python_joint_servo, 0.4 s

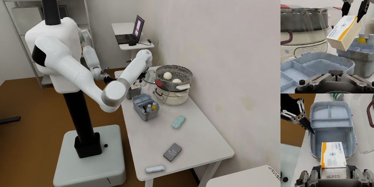R joints -4 55 -34 94 5 -39 -74, 437 33 192, -9 48 -87, 98 22 2, 47. L joints 41 -24 60 -102 -35 -38 -27, 357 147 98, 79 -58 -19, -59 -81 -1, 0. Camera 268 -931 822, 16 79 -59, 98 -20 0
right.servo_j([-0.078, 0.966, -0.594, 1.647, 0.088, -0.687, -1.292])
right.gripper.move(0.047)
left.servo_j([0.722, -0.410, 1.039, -1.781, -0.603, -0.660, -0.479])
left.gripper.move(0.000)

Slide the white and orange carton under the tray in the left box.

right.servo_j([0.037, 1.070, -0.737, 1.590, 0.129, -0.709, -1.269])
right.gripper.move(0.037)
left.servo_j([0.753, -0.408, 1.004, -1.784, -0.605, -0.641, -0.467])
